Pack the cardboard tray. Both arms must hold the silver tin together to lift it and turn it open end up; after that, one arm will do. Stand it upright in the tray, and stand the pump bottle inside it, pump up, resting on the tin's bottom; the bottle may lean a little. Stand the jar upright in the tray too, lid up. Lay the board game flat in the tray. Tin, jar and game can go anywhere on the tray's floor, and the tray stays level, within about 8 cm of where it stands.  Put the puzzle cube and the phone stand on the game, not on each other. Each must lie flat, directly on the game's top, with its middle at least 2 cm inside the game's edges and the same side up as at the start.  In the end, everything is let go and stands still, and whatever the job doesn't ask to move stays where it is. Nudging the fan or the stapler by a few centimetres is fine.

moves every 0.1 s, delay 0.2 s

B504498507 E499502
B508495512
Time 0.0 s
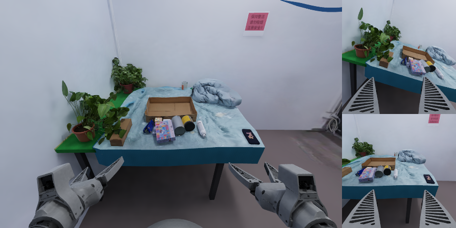C530 R570602335498535594600499503119e552563173 L440602335499535594595472512120e458564171 E500530

B512493517
B515490519
B517489520
B518489520
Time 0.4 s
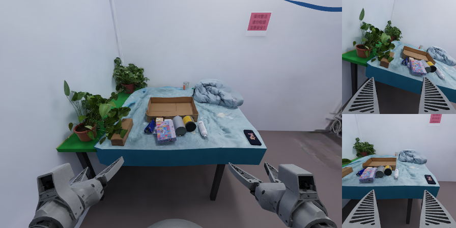C530 R570602337497535593600499504119e553563174 L440602335498535594595472513119e459564172 E500530

B518489520
B518489520
B518489520
B518489520
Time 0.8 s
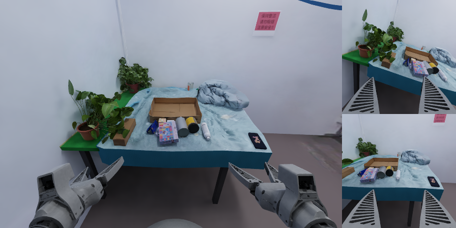C530 R566600338499535594600499502119e546562175 L437601339499535594595472511119e453562175 E500530

B518488520
B518488520
B518488520
B518488520
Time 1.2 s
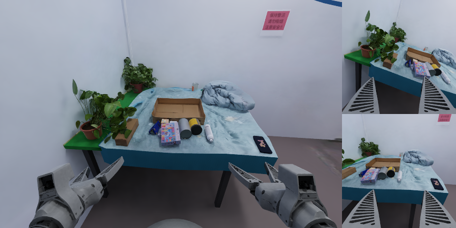C530 R565603337500535594600499500119e543564174 L436603339501535594595472510119e450565175 E500530

B518489520
B518489520
B518489520
B517489520
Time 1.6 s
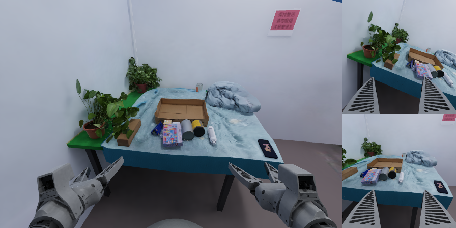C530 R571607338498535594600499502119e552568175 L442607338499535594595472511119e458568174 E500530

B517488520
B517488520
B518488520
B518488519
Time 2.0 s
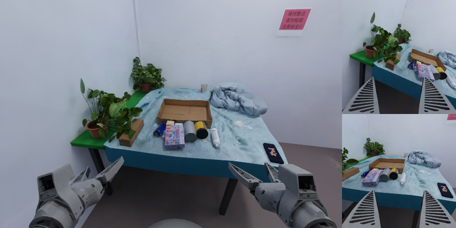C529 R567601337498535594600499502119e547562174 L437601337499535594595472511119e454563173 E500530

B518488520
B518488520
B518489520
B518489520
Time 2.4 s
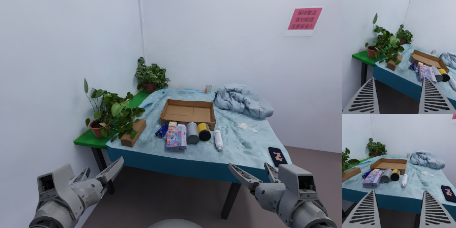C531 R568603338498535594600499502119e548565175 L439603338499535594595472511119e455565174 E500530

B518489520
B517488520
B517488520
B517488520
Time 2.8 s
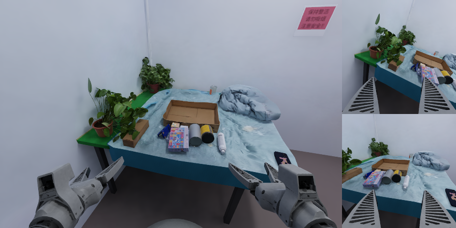C530 R568598336499535594600499502119e548560174 L439599337499535594595472511119e455560173 E500530

B517488520
B518488520
B518488520
B518488520
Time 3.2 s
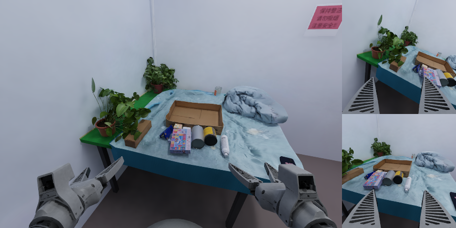C530 R570601340497535593600499503119e553562177 L441601338498535594595472513119e459563175 E500530

B518488520
B517488520
B517488520
B517488520
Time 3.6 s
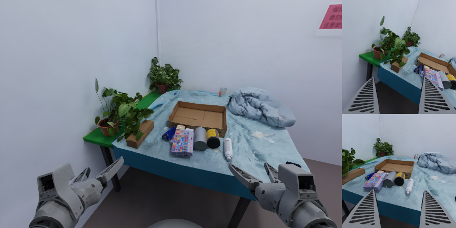C530 R571606339498535594600499503119e552568176 L441607339498535594595472512119e459568175 E500530

B517489520
B518489520
B518488520
B518488520
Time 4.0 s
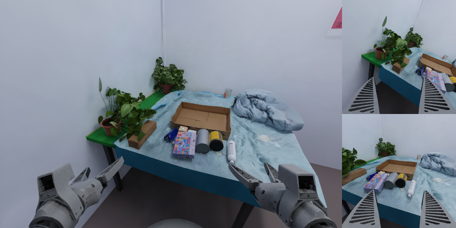C530 R569602337498535594600499503119e550564174 L440603337499535594595472512119e457564173 E500530

B517488519
B517488520
B517488520
B517488520
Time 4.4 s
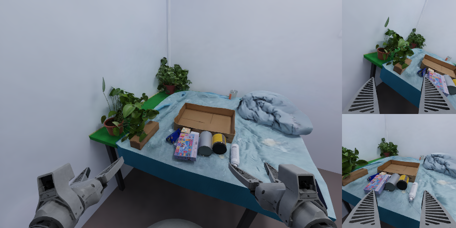C530 R569604338498535594600499502119e549566175 L439605337499535594595472512119e456566174 E500530

B517488520
B517488520
B517488520
B518488520
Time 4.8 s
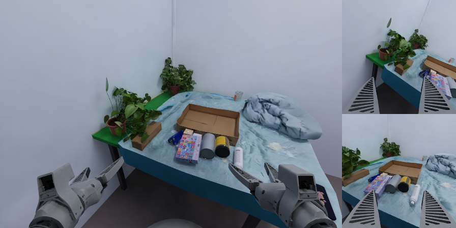C530 R571604341497535593600499503119e554565178 L442604339498535594595472513119e460565176 E500530

B518488520
B518488520
B517488520
B517488520
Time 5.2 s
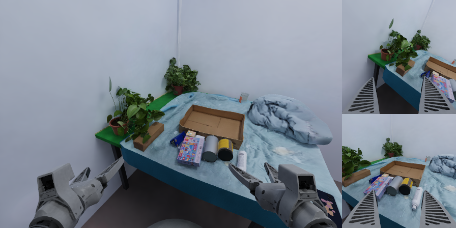C530 R570602339497535593600499504119e553563176 L441602337498535594595472513119e460564173 E500530

B517488520
B517488520
B517488520
B517488519
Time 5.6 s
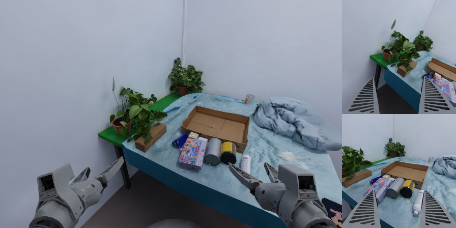C529 R571602339498535594600499502119e552563177 L442602339499535594595472512119e458564176 E500530

B517488519
B517488519
B517488520
B517488520
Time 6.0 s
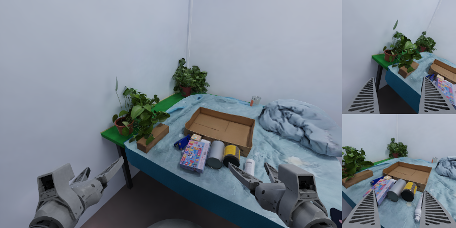C530 R568605338497535593600499503119e549566175 L438605338498535594595472512119e456567174 E500530

B517488520
B517488520
B517488520
B517488520
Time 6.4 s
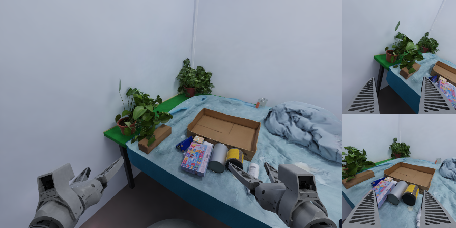C530 R572603339496535593600499504119e556564176 L442603336497535594595472513119e462565173 E500530

B517488520
B517488520
B518488520
B518489520
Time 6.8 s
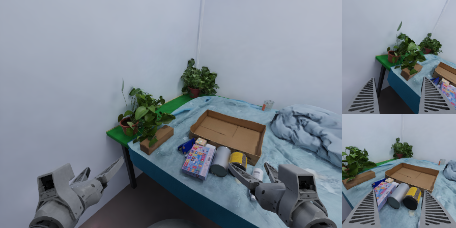C530 R569600339497535593600499503119e551562176 L439600338498535594595472513119e458562174 E500530

B518489520
B518489520
B518489520
B518489520
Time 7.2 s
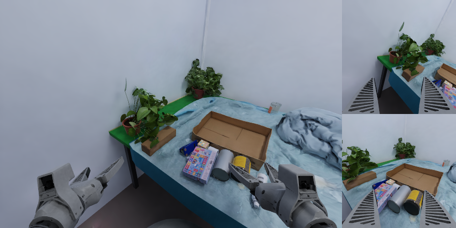C530 R570604334498535594600499502119e550565171 L440604334499535594595472511119e457565170 E500530

B518489520
B514492514
B510494508
B507497504
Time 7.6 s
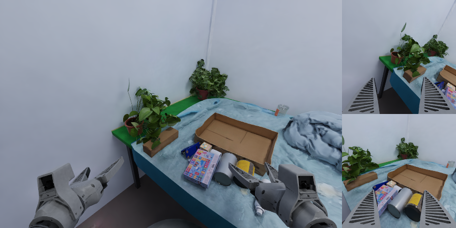C531 R569603338497535593600499503119e551564174 L440603337498535594595472512119e457565173 E500530

hold
hold
hold
hold
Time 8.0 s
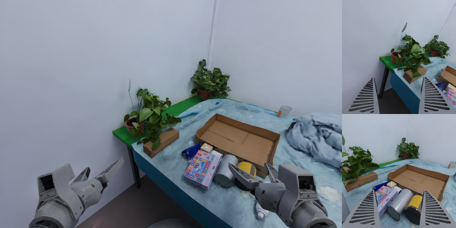C530 R569600339498535594600499502119e550562177 L439600339499535594595472512119e456562175 E495533

E380556
E380556
E420526
E479502
hold
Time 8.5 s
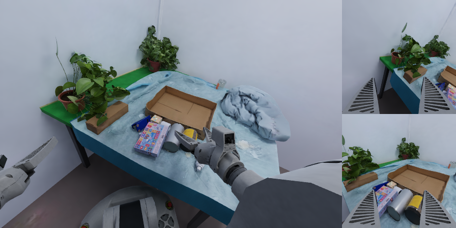C539 R538604352470535589595499532119e568566191 L414605313471535589587472539119e479566162 E479541

hold
R498505500503498497494
R496509500506496494494
R493516500509493490484
R492520499511492488487
